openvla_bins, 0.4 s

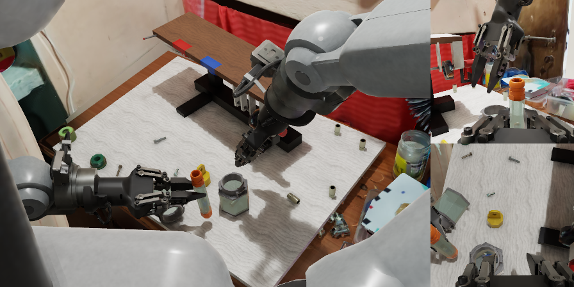R 53 22 827, -28 45 85, 58 -62 53, 43. L -27 81 793, 99 0 11, 8 69 -72, 20. Camera 736, -12 -70 -70

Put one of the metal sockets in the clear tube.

136 127 121 128 128 129 124 128 128 128 128 128 128 20
